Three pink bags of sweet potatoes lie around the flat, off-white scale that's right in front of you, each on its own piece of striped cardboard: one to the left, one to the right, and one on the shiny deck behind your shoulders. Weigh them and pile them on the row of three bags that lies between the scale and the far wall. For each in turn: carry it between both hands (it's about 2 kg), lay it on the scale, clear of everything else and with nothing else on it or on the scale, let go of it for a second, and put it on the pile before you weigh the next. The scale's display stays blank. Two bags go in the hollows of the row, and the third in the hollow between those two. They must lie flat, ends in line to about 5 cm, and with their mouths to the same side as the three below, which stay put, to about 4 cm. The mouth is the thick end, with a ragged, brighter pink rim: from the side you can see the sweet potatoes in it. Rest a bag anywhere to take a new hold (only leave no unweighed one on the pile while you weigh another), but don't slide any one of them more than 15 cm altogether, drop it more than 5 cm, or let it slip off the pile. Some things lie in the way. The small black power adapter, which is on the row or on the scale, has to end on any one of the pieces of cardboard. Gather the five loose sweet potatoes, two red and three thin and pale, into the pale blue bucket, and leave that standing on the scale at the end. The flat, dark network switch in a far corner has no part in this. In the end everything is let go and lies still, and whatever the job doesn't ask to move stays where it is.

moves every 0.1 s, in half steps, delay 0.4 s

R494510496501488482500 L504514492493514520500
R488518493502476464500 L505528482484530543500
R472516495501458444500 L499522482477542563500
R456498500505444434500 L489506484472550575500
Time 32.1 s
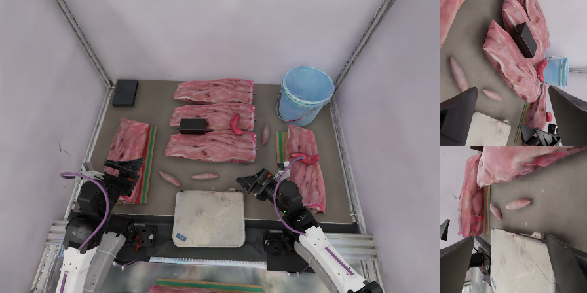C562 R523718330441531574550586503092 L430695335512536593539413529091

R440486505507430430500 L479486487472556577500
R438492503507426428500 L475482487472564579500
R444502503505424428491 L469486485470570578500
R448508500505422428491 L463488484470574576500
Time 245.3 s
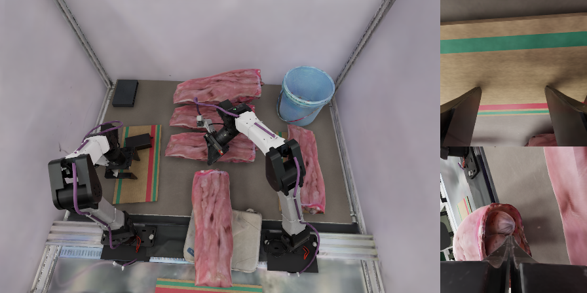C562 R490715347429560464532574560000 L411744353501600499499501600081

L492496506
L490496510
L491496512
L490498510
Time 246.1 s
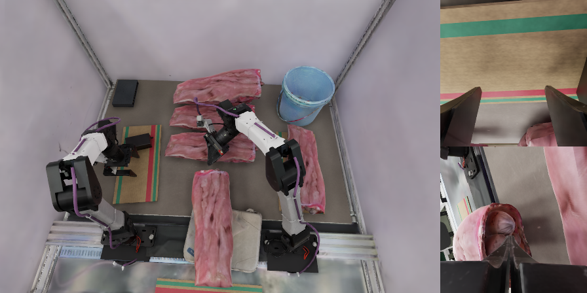C562 R490715347429560464532574560000 L411738354502600500499500600081

L498506496
L498504498
hold
hold
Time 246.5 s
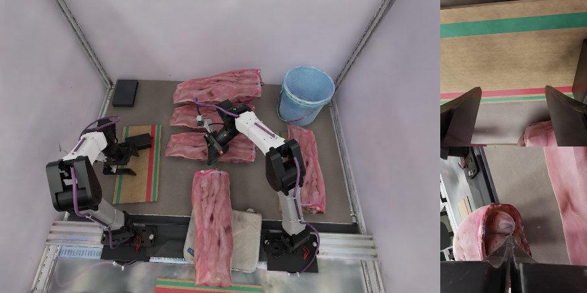C562 R490715347429560464532574560000 L410738355501600500500500600081

hold
L502482494498504500500
L501464488498508500500
L504458492498522500486
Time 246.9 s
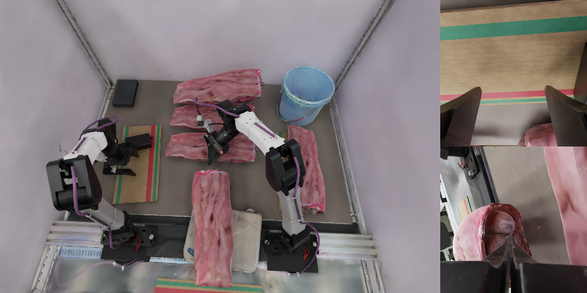C562 R490715347429560464532574560000 L410739355500600499500501600081

L506456498500536500486
L525466515502558500460
L543478530502576500469
L562490539500588500460
L568502543498592498470
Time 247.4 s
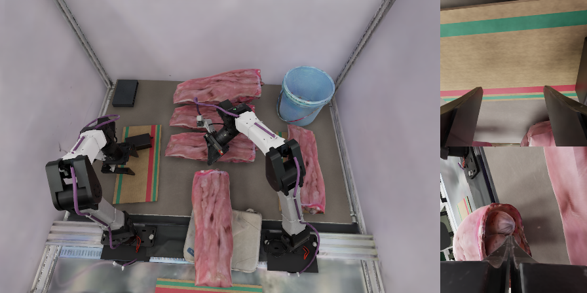C562 R490715347429560464532574560000 L410736354500600498504502600073

L566502541498592500467
L562500543498590500483
L564498543500592500500
L562500543500592500500
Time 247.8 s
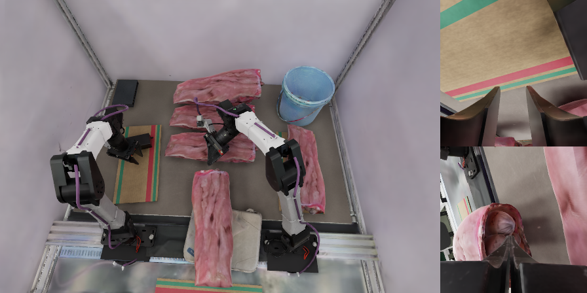C562 R490715347429560464532574560000 L416732360500600499538501592026

L558502545502584500500
L554504549506576500500
L538516536506554500500
L523526521504536500500
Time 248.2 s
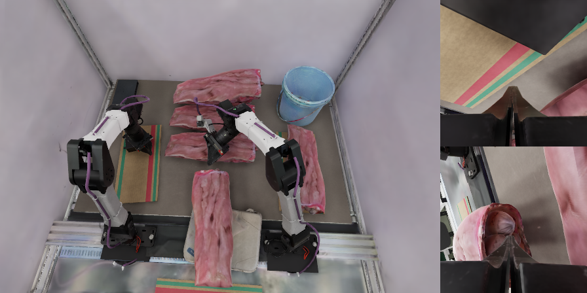C562 R490715347429560464532574560000 L427733368499600500575501567000

L510540508502518500500
L508550508502510498500
L508554500
L510558492498504498500
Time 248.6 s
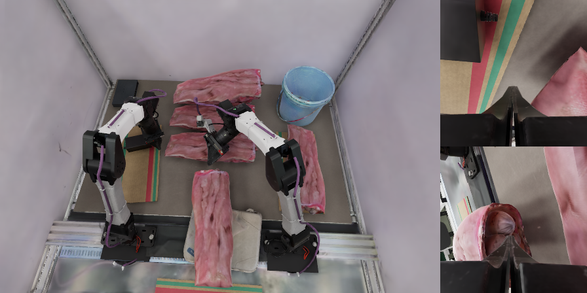C562 R490715347429560464532574560000 L435735375500600501593500537000

L508548494
L508538500500502500500
L494528500
L480520497500502504500
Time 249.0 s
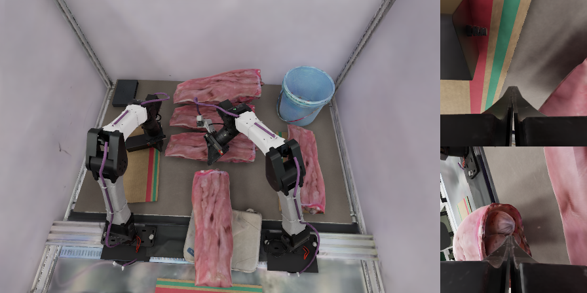C562 R490715347429560464532574560000 L435741374499600499595501532000

L466514494
L456512492500502506500
L450512492
L446508493
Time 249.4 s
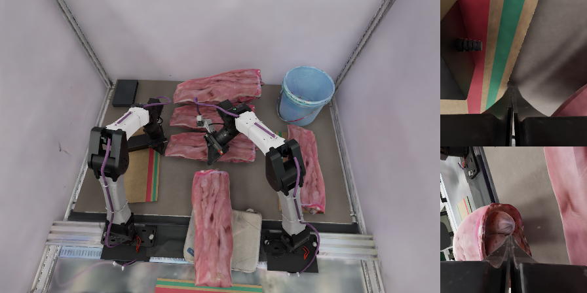C562 R490715347429560464532574560000 L435745374498600498595502531000

L446506493
L446506493502500506500
L458506494502500506500
L468506494502500506500
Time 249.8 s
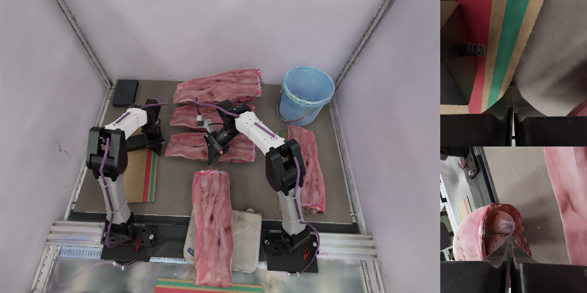C562 R490715347429560464532574560000 L432745373499600498595502530000

L490502498504500502500
L506496502506500498500
L512452501506498498500
L516408501506498498500
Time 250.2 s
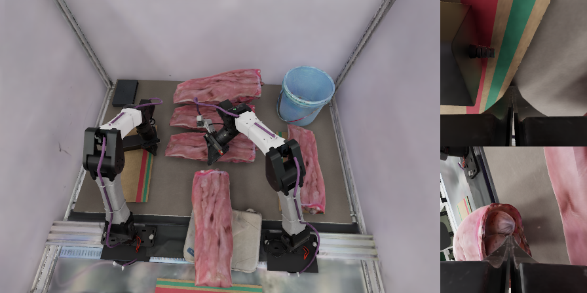C562 R490715347429560464532574560000 L428745373499600497595502530000

L514410503506498498500
L512422505508498498500
L510450496506498498500
L506472490
L506478496
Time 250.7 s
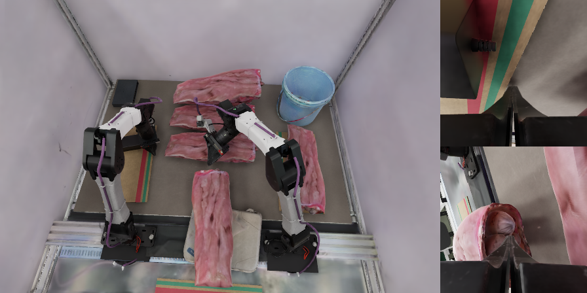C562 R490715347429560464532574560000 L428742373499600497595502530000

L506480500506496498500
L506480502506496498500
L506482502506498498500
L504490502
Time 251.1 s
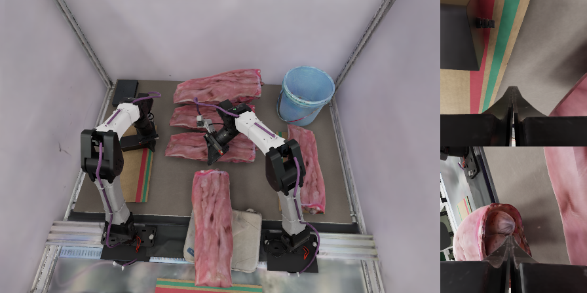C562 R490715347429560464532574560000 L428736373499600497596502529000

hold
L502506498
L502506498
L502506498
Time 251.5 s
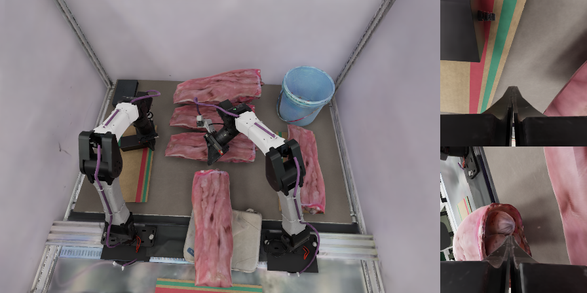C562 R490715347429560464532574560000 L429734374499600500595501531000

L500506498
L500506498
L500506498
L500506498
L500506498
L500506498
L499496482498508502500
L496486464500514506500
L508460424502528510500
L519428395511538514500
L536402376519548515500
L544396366523552517500
L549414361523552517514
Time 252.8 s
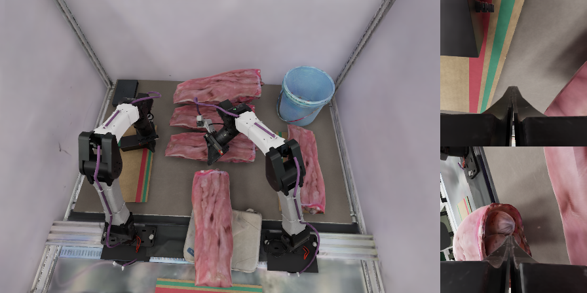C562 R490715347429560464532574560000 L429734370498600498596502529000

L551432357519552519508
L555448359521552519519
L559454363523550517510
L562460365527550513524
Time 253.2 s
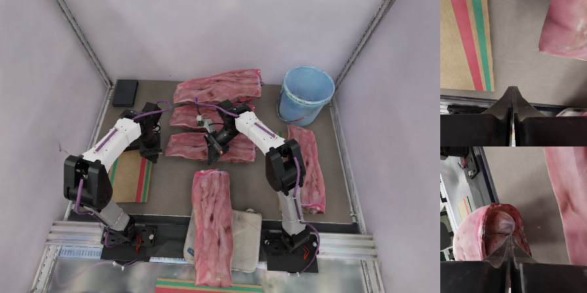C562 R490715347429560464532574560000 L438720351495600509600504506000

L562462369531548511516
L560464371534550506525
L558464373538552502515
L560458375542552494526
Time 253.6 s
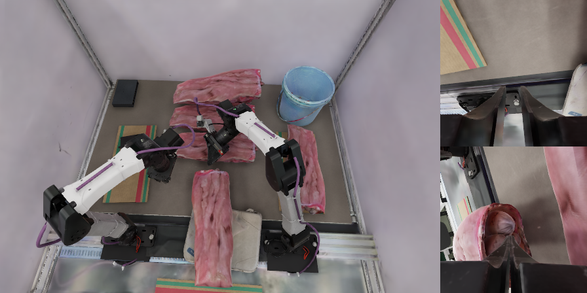C562 R490715347429560464532574560000 L453710324497597523594511467024

L564448377543554486516
L572446374545556478526
L576450370547556476516
L580464364549556474521
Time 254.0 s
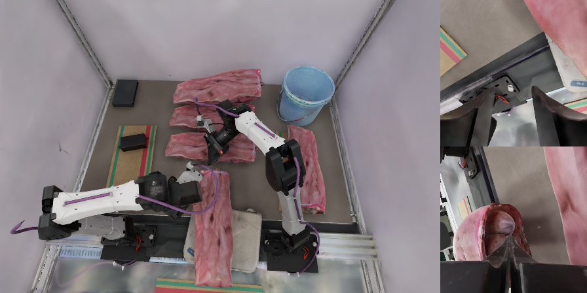C562 R490715347429560464532574560000 L462707302505594534577518439050

L583472360551556472511
L592494363557552473508
L600512367561550471500
L606540383569546473500
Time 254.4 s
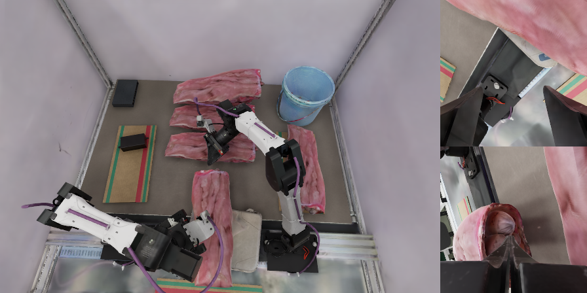C562 R490715347429560464532574560000 L472701276528586543550525417079

L609558397575546472500
L595566429579542476500
L582566456579540480500
L557538485565532483500
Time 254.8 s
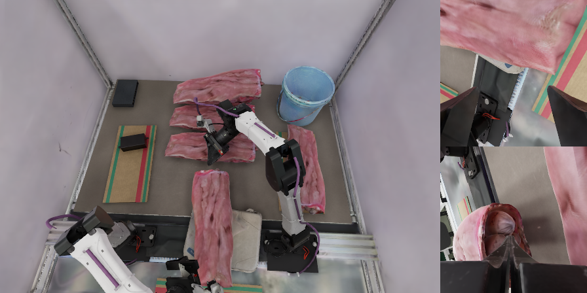C562 R490715347429560464532574560000 L483706249550570552522548415088

L542514500551526484500
L530492505533518484500
L522484505521512487500
L520486501516508489500
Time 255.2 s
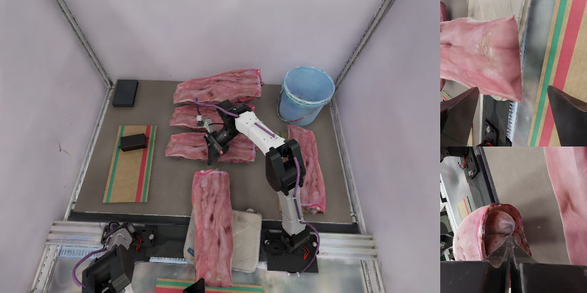C562 R490715347429560464532574560000 L492721240562548562507575434088

L516490501514506491500
L514490503514506491500
L512492501512506493500
L510494502510504494500
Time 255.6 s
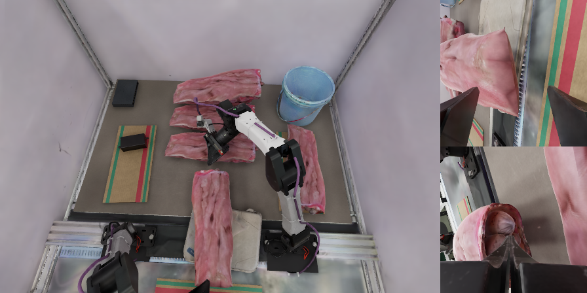C562 R490715347429560464532574560000 L494721240567541562506580441088

L508496502508502496500
L504498502
hold
L500496500
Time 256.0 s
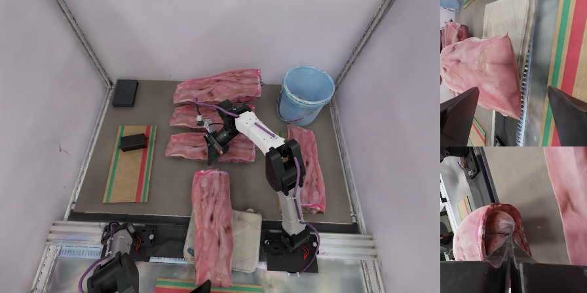C562 R490715347429560464532574560000 L495721240569537562507582443088

L498496500
hold
hold
hold
